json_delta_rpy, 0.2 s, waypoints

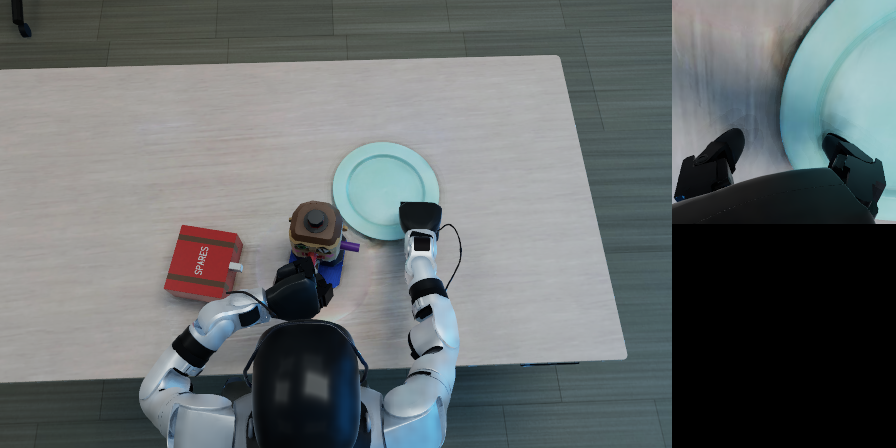R 379 -202 19, -5 -2 -100, 98 19 -6, 69, tips -13 42 132, -17 122 131, -47 40 57. L 261 15 138, 73 -14 -67, -19 -98 0, 31, tips 3 65 123, 3 104 129, 45 46 56. Camera 28 -32 1064, 34 -1 -94, -1 -100 1

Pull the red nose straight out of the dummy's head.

{"right": {"position": {"x": -26.5, "y": -7.3, "z": -1.0}, "rotation": {"roll": 0.4, "pitch": 0.6, "yaw": -0.4}, "grip": 0.69, "thumb": {"thumb_x": 0.0, "thumb_y": -0.1, "thumb_z": 0.0}, "index": {"index_x": -0.2, "index_y": 0.6, "index_z": -0.1}}, "left": {"position": {"x": 0.1, "y": 0.3, "z": 0.0}, "grip": 0.29, "thumb": {"thumb_x": 0.2, "thumb_y": -0.8, "thumb_z": 0.1}, "index": {"index_x": 0.2, "index_y": 0.9, "index_z": 0.2}}}
